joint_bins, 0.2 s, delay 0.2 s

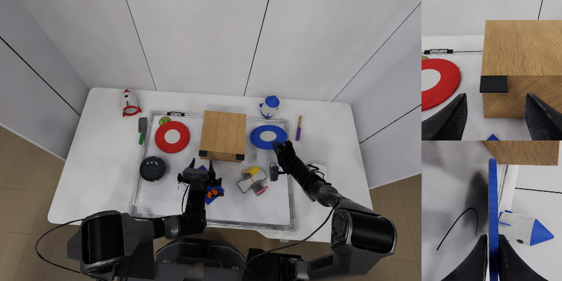R joints -5 105 -36 -45 -41 -71, 415 -250 78, 80 39 -46, 41 22 89, 7. L joints -69 111 -52 -85 -62 37, 308 20 117, 94 -2 -35, -2 -100 1, 51. Camera 63 -20 876, 40 2 -92, 9 -100 1

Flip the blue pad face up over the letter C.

128 127 127 125 132 131 0 128 128 128 128 128 128 127
